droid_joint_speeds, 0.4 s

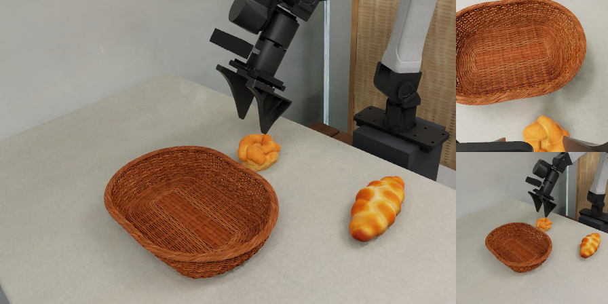R joints -26 79 56 -30 -11 -14, 308 -125 114, 62 -8 -78, -13 -99 0, 74. Camera 792 459 548, -48 -68 -55, -77 63 -11

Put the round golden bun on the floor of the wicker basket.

[-0.34, -0.49, -0.49, 0.11, -0.15, -0.10, 0.00]
